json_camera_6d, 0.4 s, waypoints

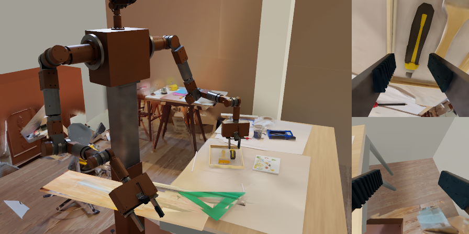R -88 369 1106, 57 79 -23, -66 27 -70, 88. L 354 178 1879, 0 94 34, -100 3 -7, 50. Base. Camera 873, 0 -94 -34
{"right": {"position": [-0.088, 0.369, 1.106], "rotation": [0.493, -0.546, -0.677, -0.661, 0.271, -0.700], "gripper": 0.088}, "left": {"position": [0.354, 0.178, 1.879], "rotation": [0.074, 0.342, -0.937, -0.997, 0.030, -0.068], "gripper": 0.050}, "base": [0.000, 0.000, 0.000]}

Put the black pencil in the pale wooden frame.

{"right": {"position": [-0.088, 0.369, 1.106], "rotation": [0.492, -0.547, -0.677, -0.661, 0.271, -0.699], "gripper": 0.088}, "left": {"position": [0.406, 0.145, 1.968], "rotation": [0.625, 0.270, -0.732, -0.780, 0.228, -0.582], "gripper": 0.050}, "base": [0.000, 0.000, 0.000]}
